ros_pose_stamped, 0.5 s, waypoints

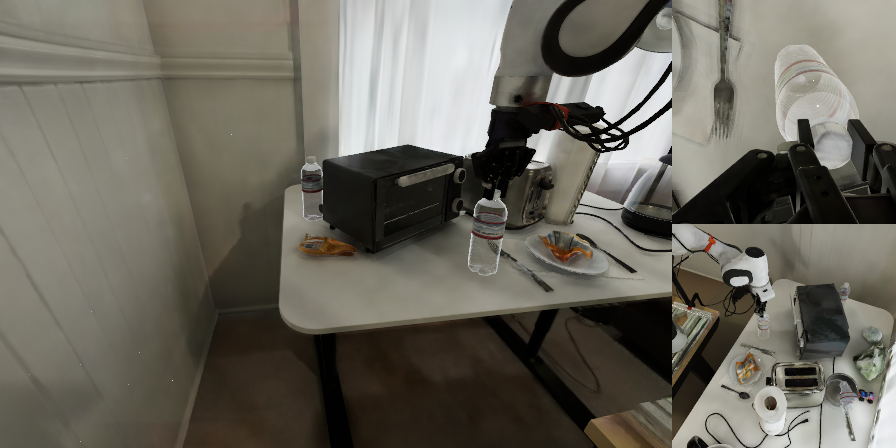R 417 251 195, 0 -4 -100, -12 99 -4, 28. Camera -81 684 413, 87 -17 -46, -19 -98 0
pose: {position: {x: 0.4168, y: 0.2506, z: 0.1947}, orientation: {x: -0.062, y: 0.998, z: -0.021, w: 0.001}}
gripper: {position: 0.0285}

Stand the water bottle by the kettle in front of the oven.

pose: {position: {x: 0.4199, y: 0.2608, z: 0.1948}, orientation: {x: -0.062, y: 0.998, z: -0.001, w: -0.001}}
gripper: {position: 0.0686}
